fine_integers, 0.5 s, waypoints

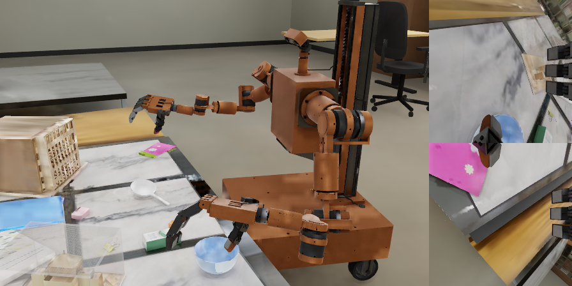R 645 -701 120, -2 -22 -98, -31 93 -20, 114, tips -129 -30 147, -227 -163 111, -203 -194 108, -176 -221 96. L 502 627 164, 6 17 -98, 89 43 13, 114, tips -132 41 142, -207 171 113, -182 201 110, -153 225 99. Base. Camera 687 1685 879, -16 -93 -34, -99 17 0
64530,-70112,12049,4846,-30283,3273,11400,-12914,-2992,14724,-22681,-16260,11118,-20315,-19446,10832,-17600,-22083,9551,50215,62692,16372,-16315,-26242,-2796,11433,-13209,4055,14175,-20720,17060,11254,-18246,20113,11049,-15266,22470,9921,0,0,0

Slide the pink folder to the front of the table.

64563,-69989,11573,4845,-30277,3227,11400,-12897,-2981,14732,-22680,-16260,11121,-20274,-19421,10870,-17536,-22040,9609,50213,62633,15966,-16344,-26256,-2778,11370,-13197,4037,14187,-20722,17062,11254,-18327,20182,10993,-15218,22429,9965,-7,-4,2
